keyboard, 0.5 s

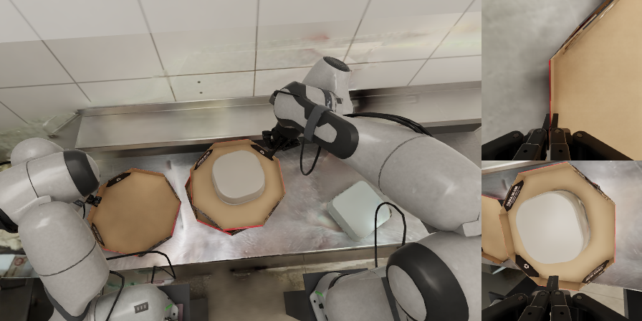R 89 828 410, -36 91 -19, 93 36 1, 1. L -625 1181 348, 4 100 -1, 98 -5 -18, 3. Camera 1213, -1 91 42, 100 1 0

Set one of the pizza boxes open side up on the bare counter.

R> x1 L> x3
